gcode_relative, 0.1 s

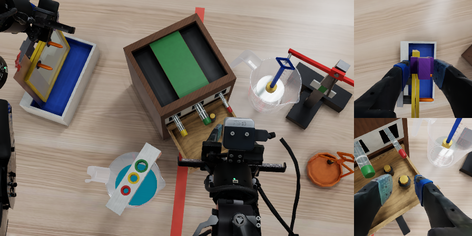R 335 -74 111, 83 6 -55, 8 -100 0, 25. L 465 251 183, 45 -10 -89, -21 -98 0, 25. Camera 132 -12 818, 28 4 -96, 13 -99 0

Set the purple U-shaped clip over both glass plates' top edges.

T1 G91 G1 X0.0 Y0.0 Z0.0 A0.0 B0.0 C0.0 S25.0
T2 G91 G1 X-0.1 Y-0.4 Z0.1 A0.0 B0.0 C0.0 S13.9
